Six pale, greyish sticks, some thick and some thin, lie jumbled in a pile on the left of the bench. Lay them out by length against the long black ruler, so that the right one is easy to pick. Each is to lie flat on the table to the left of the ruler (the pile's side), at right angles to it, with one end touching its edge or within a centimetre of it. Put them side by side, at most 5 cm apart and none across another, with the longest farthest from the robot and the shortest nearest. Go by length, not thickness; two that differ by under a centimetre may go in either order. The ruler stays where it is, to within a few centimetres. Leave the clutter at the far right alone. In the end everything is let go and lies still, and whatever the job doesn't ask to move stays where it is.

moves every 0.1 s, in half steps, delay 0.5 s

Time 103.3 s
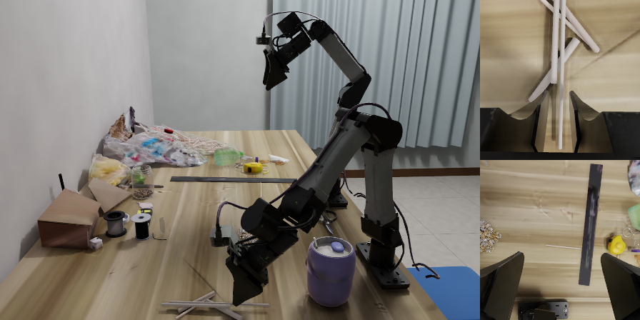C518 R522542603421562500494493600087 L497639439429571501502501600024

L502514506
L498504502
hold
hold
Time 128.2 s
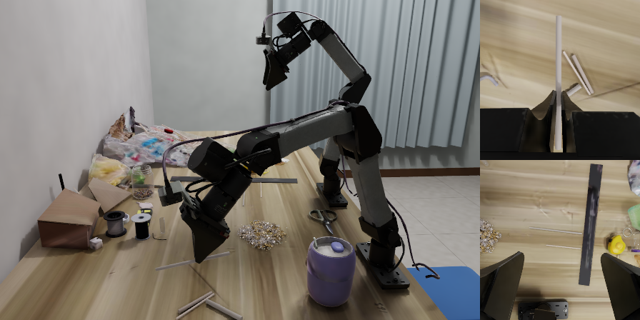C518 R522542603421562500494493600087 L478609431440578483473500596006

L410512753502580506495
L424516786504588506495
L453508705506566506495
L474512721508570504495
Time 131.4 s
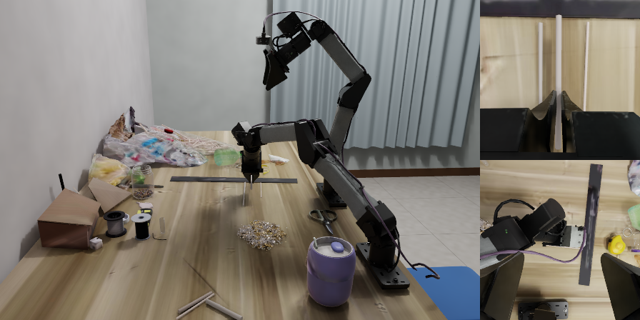C518 R522542603421562500494493600087 L512635611502572569600500498006

hold
L504514504502500500495
L506524506
L506532506504500500495
L504532506
L501526510508500501495
L499514516510500503495
L499512516510500503495
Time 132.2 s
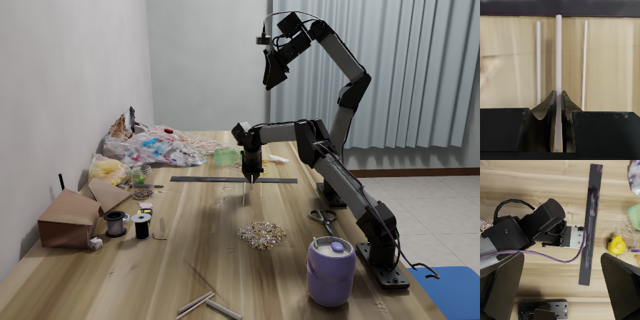C518 R522542603421562500494493600087 L512635611503573569600499497006

L499514512508500503495
L501518510506500502495
L501514508
L501510508
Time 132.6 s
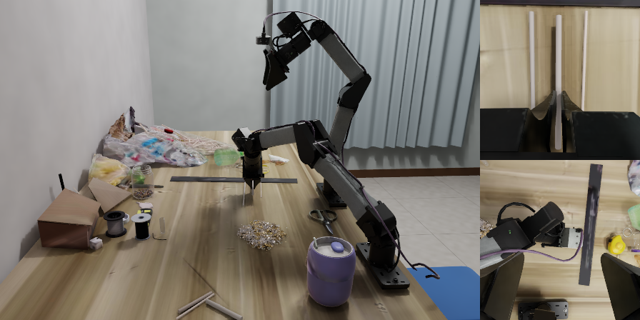C518 R522542603421562500494493600087 L513640610504573568600498497006

L501508508
L501508508
L501508508
L502506506
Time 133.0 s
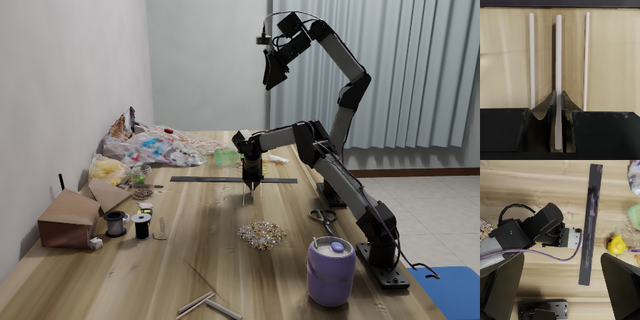C518 R522542603421562500494493600087 L513642611503572569600498497006

L502502506
L504500504
L504498504
L504500502
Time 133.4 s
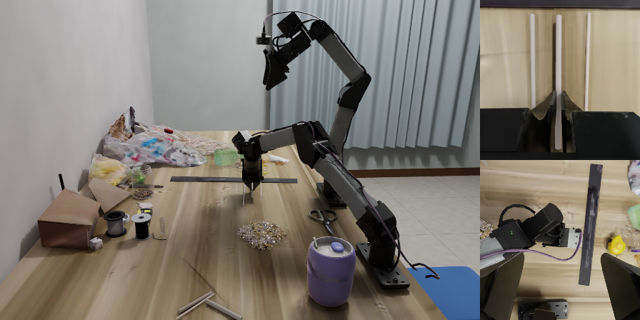C518 R522542603421562500494493600087 L512642611503572570600499497006

hold
hold
hold
hold
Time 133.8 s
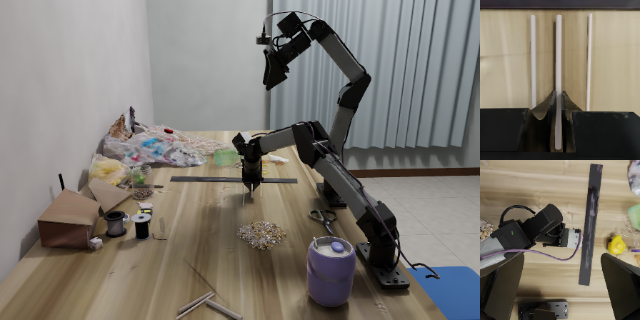C518 R522542603421562500494493600087 L512643612503571570600500497005

L500498498500500500521
L500498498500500500521
L500498498500500500517
hold
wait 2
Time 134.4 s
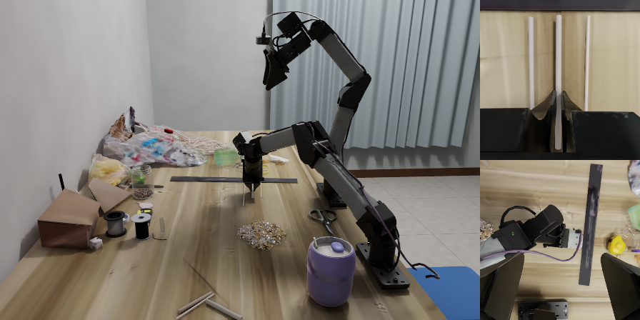C518 R522542603421562500494493600087 L513643612503571571600499497007

hold
L498466496
L498434494
L499402490
L499372490
L497384490
L499410488
L503436484
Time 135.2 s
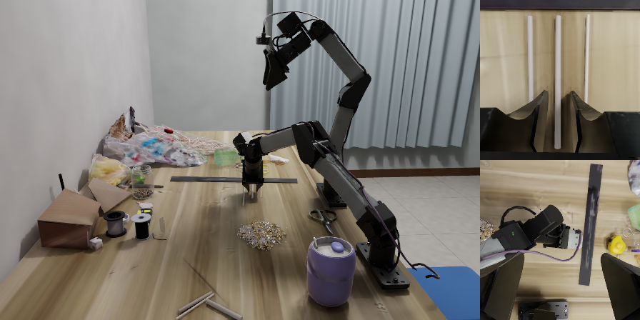C518 R522542603421562500494493600087 L513643612503571570600499497025

L503448488
L499444492
L496442494
L496444496506500504500
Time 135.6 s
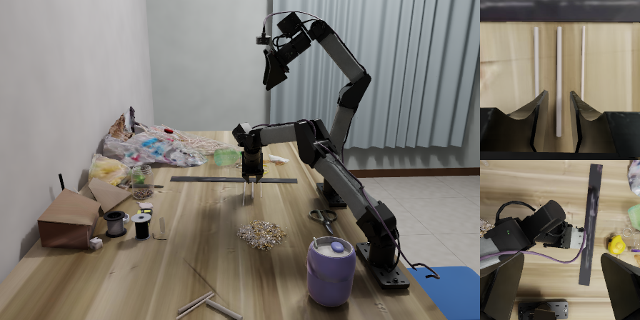C518 R522542603421562500494493600087 L513635612503571570600499496025

L496452500506500504500
L494470500
L496494500
L498514496
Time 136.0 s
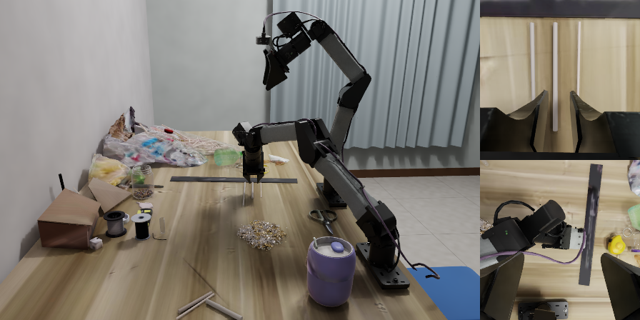C518 R522542603421562500494493600087 L514634611505572569600497496025

L498518494
L498518496
L498518496
L498516496
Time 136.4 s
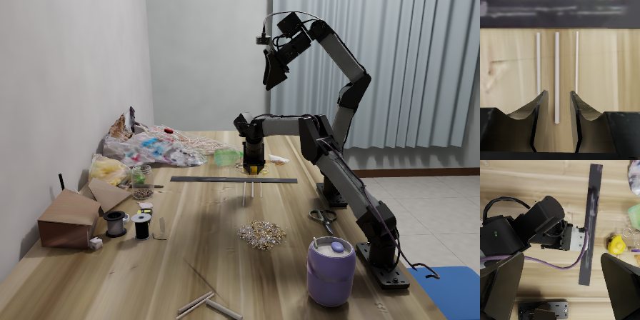C518 R522542603421562500494493600087 L514625612503570572600500496025

L500516498
L500516498
L502516498
L500514498
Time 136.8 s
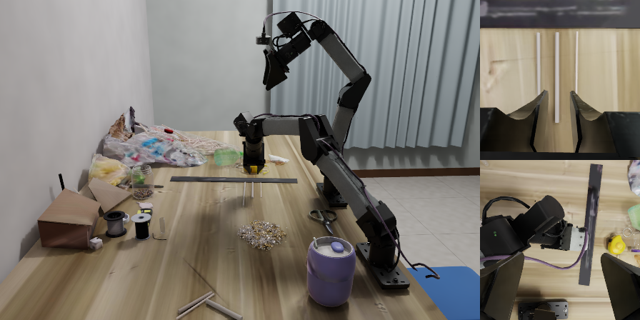C518 R522542603421562500494493600087 L513625611503570571600499496025

L500512500
L498506502
L498506502
L498506502
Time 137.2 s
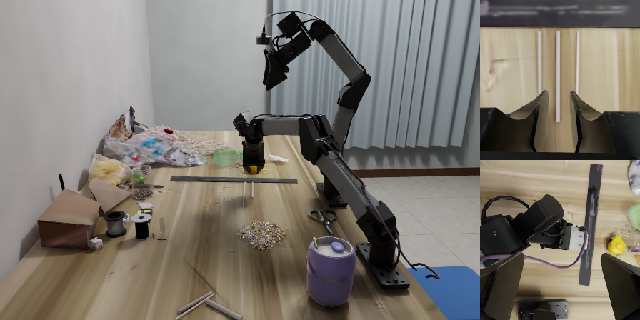C518 R522542603421562500494493600087 L513625611503570571600499497025

L498506502
L498506502
L492506497
L473506478500496500500
L443506450498490500500
L411508416496484500500
L383500380498478502500
L371498346496476502500
L369488317498474504500
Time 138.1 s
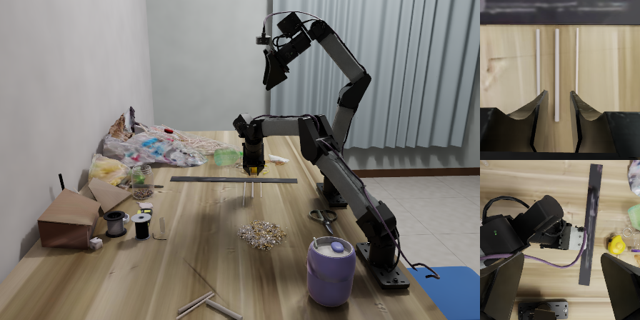C518 R522542603421562500494493600087 L513626610503571571600499496025

L371458297501472508500
L382442278503472510500
L395436261503470512500
L420444244501470512500
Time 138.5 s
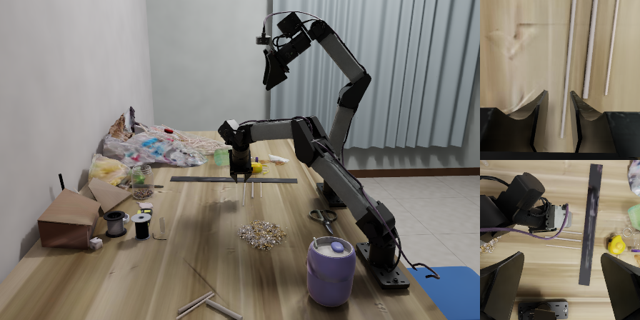C518 R522542603421562500494493600087 L498632596498573568600497507025

L449456234501468508500
L477464232502468506500
L502464240501468508500
L528464249501470508500
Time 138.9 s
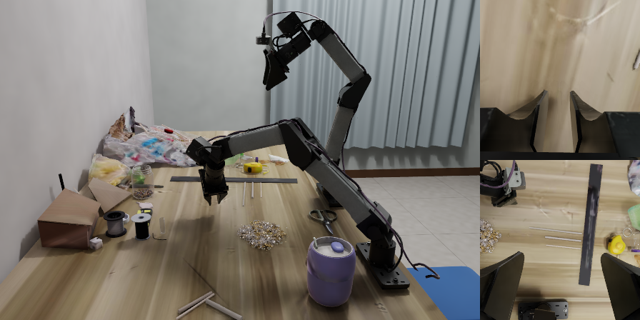C518 R522542603421562500494493600087 L475635559486575564596495527025

L549460269501472510500
L563460292501472510500
L578464317501474508500
L584466343501478508500
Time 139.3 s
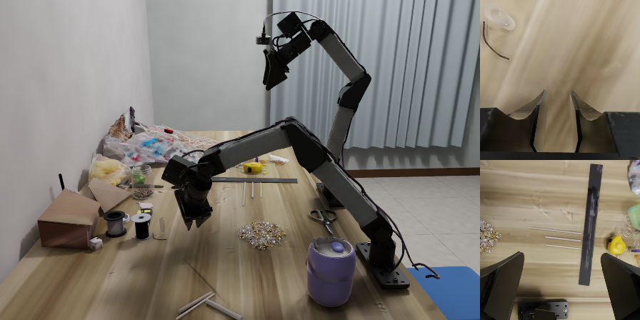C518 R522542603421562500494493600087 L465635511470575559587496549025

L584468369501480508500
L581468397501484508500
L571468424502488506500
L553468451502492506500
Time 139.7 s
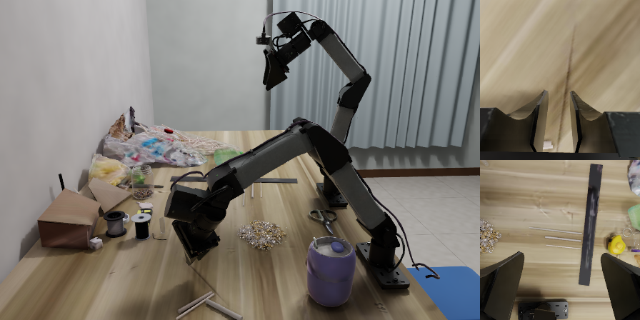C518 R522542603421562500494493600087 L472635468457575550574497568025

L537468480
L524470504
L515470515
L513470519
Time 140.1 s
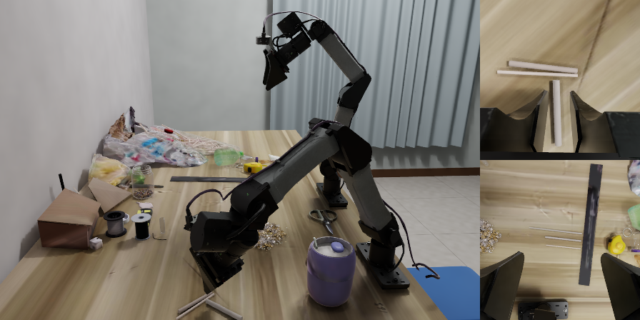C518 R522542603421562500494493600087 L485635443448574543562498578025

L513470519
L513470519
L515470519
L511474517
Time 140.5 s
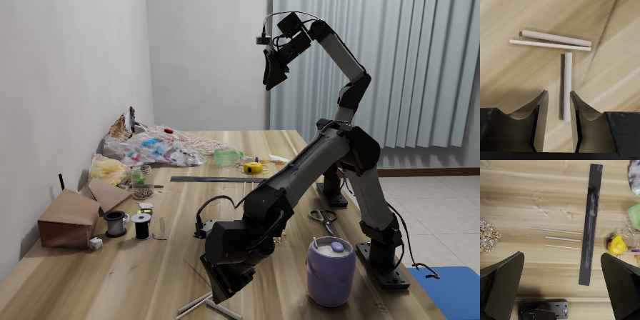C518 R522542603421562500494493600087 L489635436445573541559500581025

L507484512
L505498508
L504506504
L502506502
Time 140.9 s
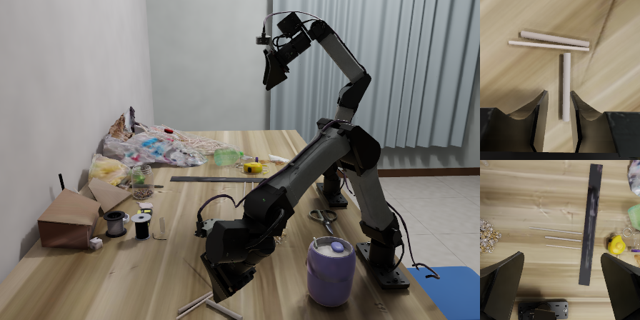C518 R522542603421562500494493600087 L489633436445573541560500580025

L498504500
L498504500
L498504500
L498504498
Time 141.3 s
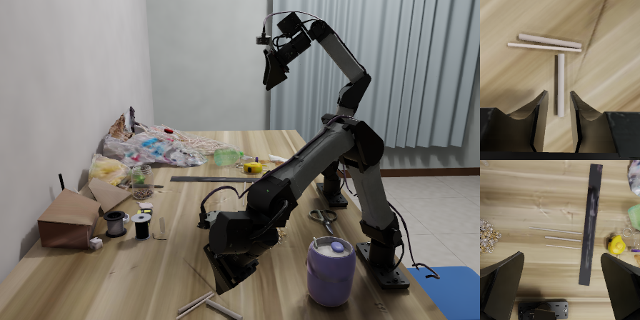C518 R522542603421562500494493600087 L491630438445572542560499580025

L498504498
L498504498
L498504500
L498504498
L500504498
L498504498
L498504500
L498504500
L498504498
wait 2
L496524504
L494542508
L489554509
L483552509
L482544507
L482534505498498504500
L484524501
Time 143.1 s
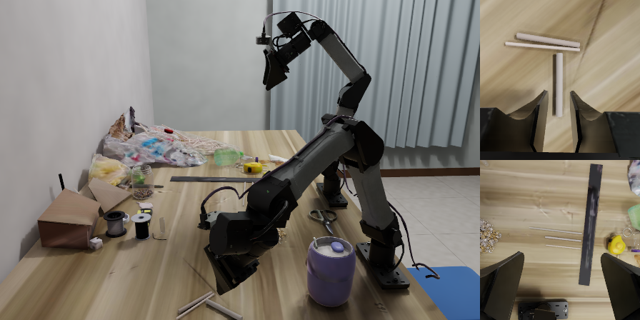C518 R522542603421562500494493600087 L491631438445572542560499580025

L484522501
L484524501
L486528503
L488530505
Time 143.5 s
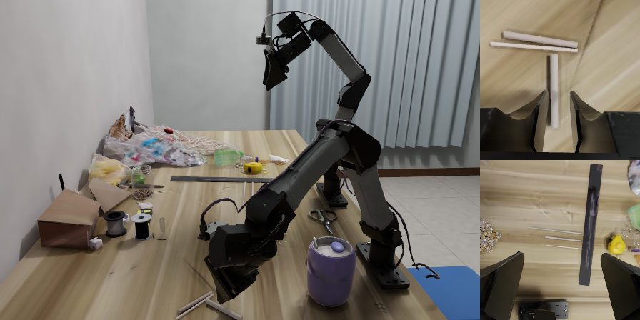C518 R522542603421562500494493600087 L491638440446572543561497579025

L490528505
L490520503
L492514501
L492512499
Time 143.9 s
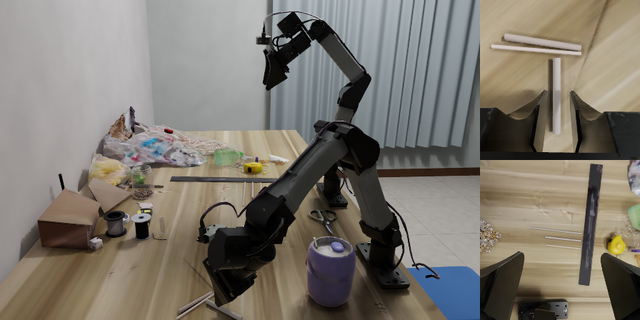C518 R522542603421562500494493600087 L490640440445572543560499580025

L494512500
L494512502
L496510502
L498508500
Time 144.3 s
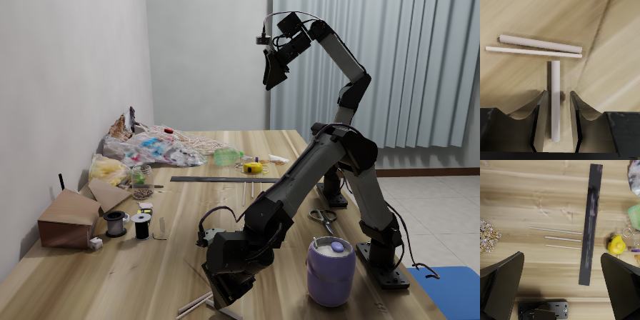C518 R522542603421562500494493600087 L489642441445572543560499580025

L500504498
L500502496
L500502496
L502502496
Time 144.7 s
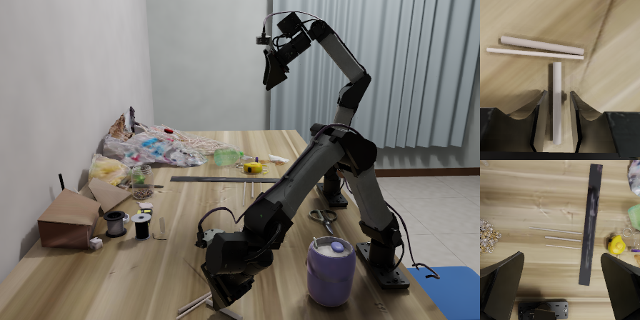C518 R522542603421562500494493600087 L488643441445571543560499580025

L502502496
hold
hold
L500500498498500500474
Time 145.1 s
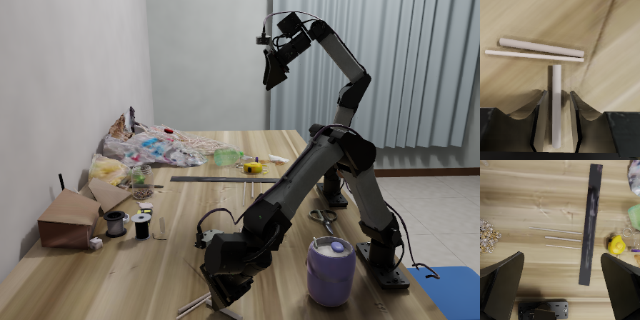C518 R522542603421562500494493600087 L488643441444571543560499580025

L500500498498500500474
L500500500500500500487
L500500500500500500492
L500500502500500500492
L500500500500500500492
L500454500
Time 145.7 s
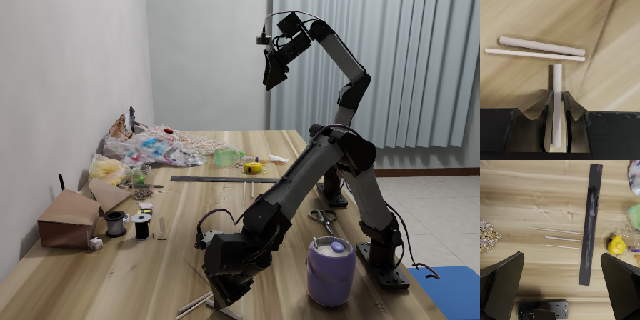C518 R522542603421562500494493600087 L488644441445572542560499580011

L500410500
L498410500
L496418500
L504438502
L504450504
L502450502
L500450500498500506492
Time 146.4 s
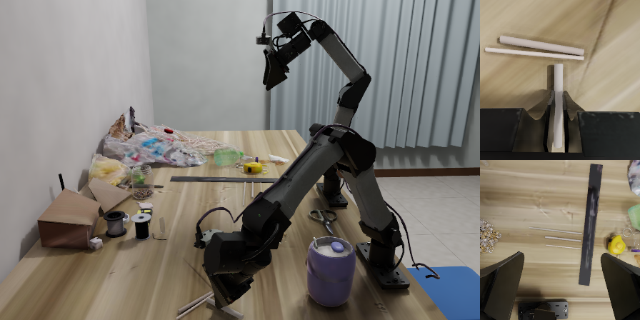C518 R522542603421562500494493600087 L488642440446572542560498580009

L496454498498500506492
L494464498498500506492
L496484500
hold
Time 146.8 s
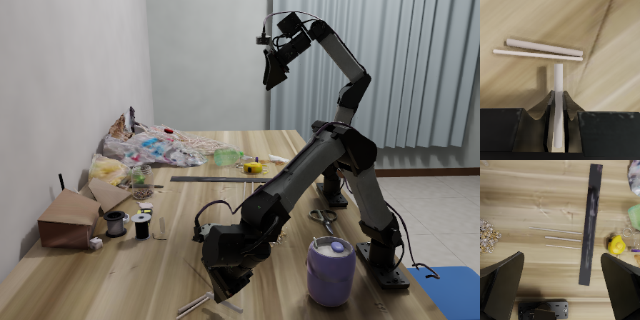C518 R522542603421562500494493600087 L488639441446573543560497580009

L502508502
L502506502
L502506502
L502506502
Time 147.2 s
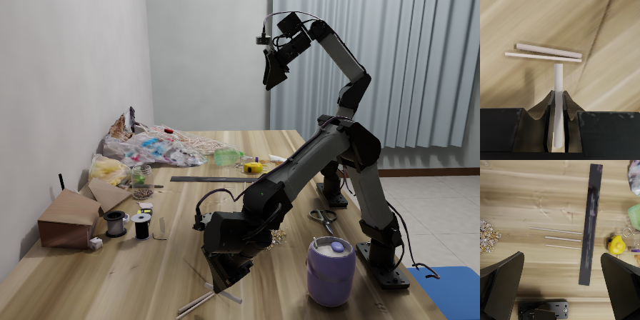C518 R522542603421562500494493600087 L487632440444572541560500580009

L500506502
L500506502
L502506502
L500506502
L500506502
L500506502
L502506502
L502506502
L502506502
L502506502
L502504502
L497504508500502498492
L487504523500506498492
L469504546500510498492
L451502577498516498492
L433502604496520498492
L420502627494524498492
L414502649492524497492
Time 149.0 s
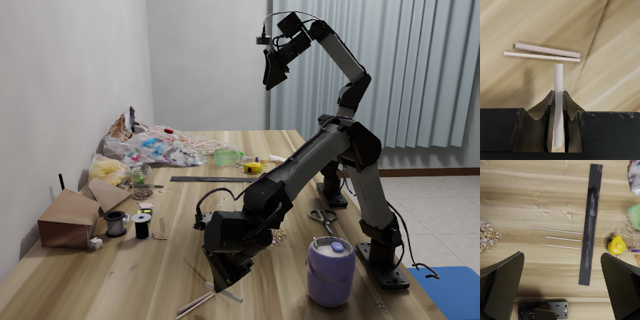C518 R522542603421562500494493600087 L488632441444572542560500580009

L417502673490526497492
L428502696490526499492
L438502719490526501492
L455502738490526503492
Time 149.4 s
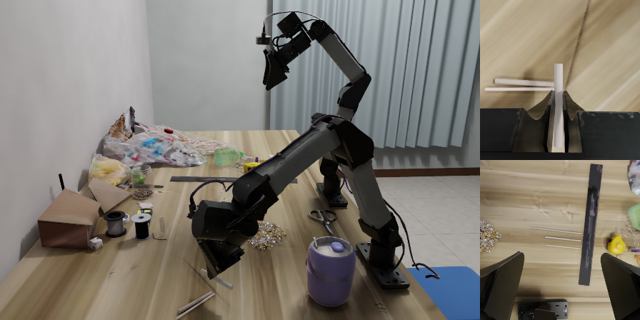C518 R522542603421562500494493600087 L482632456451572549568497573009

L474500755490526505492
L497500766492526507492
L525498772493526510492
L551498770495524510492
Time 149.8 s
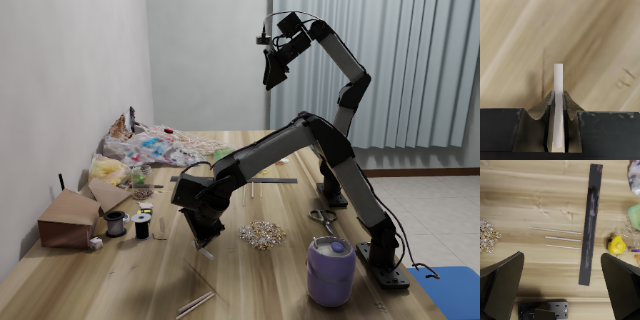C518 R522542603421562500494493600087 L473632490464573558582496557009

L576498763497522512492
L598496751501520512492
L615494734503518512492
L623494712505516512492
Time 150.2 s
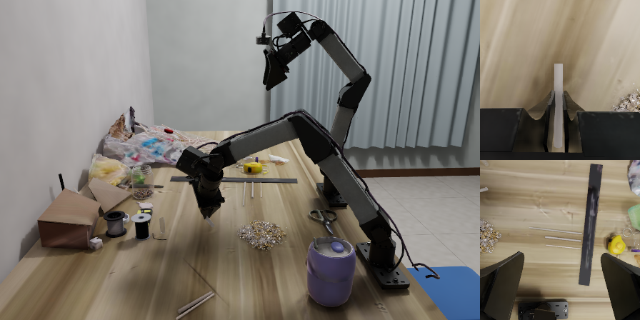C518 R522542603421562500494493600087 L476632536479575563593495536009

L624492690507514512492
L618492664507510510492
L606492637507506510492
L585492610509502511492
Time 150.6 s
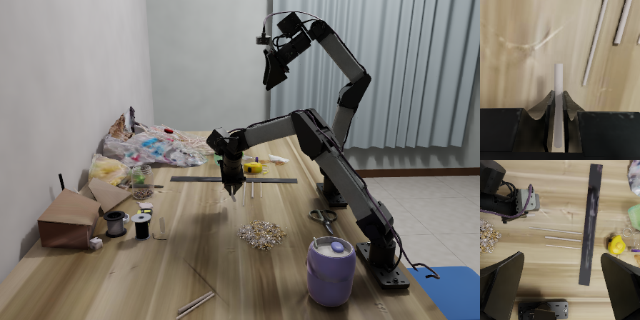C518 R522542603421562500494493600087 L497632581494575565599495515009

L559494584507500510492
L522494560509496513492
L489494541509492513492
L470496526507490512492
